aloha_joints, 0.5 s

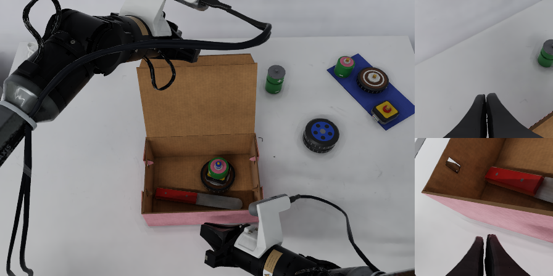R joints 65 98 -18 10 -49 42, 179 14 69, 49 74 -45, 40 -66 -64, 0. L joints -27 98 -91 -2 38 2, 445 69 262, 68 -33 -66, -47 -88 -4, 0. Camera 5 1 706, 49 2 -87, 1 -100 -2
[-0.474, 1.717, -1.596, -0.028, 0.662, 0.032, 0.00, 1.128, 1.703, -0.317, 0.170, -0.855, 0.740, 0.00]

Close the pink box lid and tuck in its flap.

[-0.490, 1.693, -1.460, -0.007, 0.557, 0.009, 0.00, 1.049, 1.715, -0.346, 0.076, -0.835, 0.766, 0.00]
